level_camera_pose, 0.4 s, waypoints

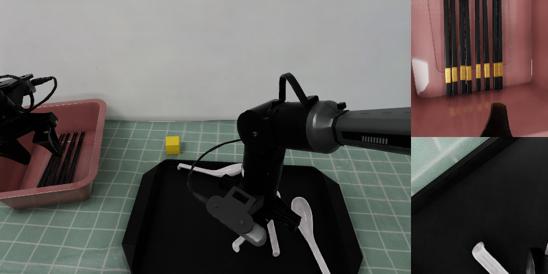R 80 472 293, 0 100 -7, -76 5 65, 12. L -315 393 406, 20 97 17, 97 -22 9, 60. Camera 529, -1 66 75, 100 1 0
R520618323500600493424505565012 L421598352520597517597478509060

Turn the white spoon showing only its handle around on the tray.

R519621322503600501411502545000
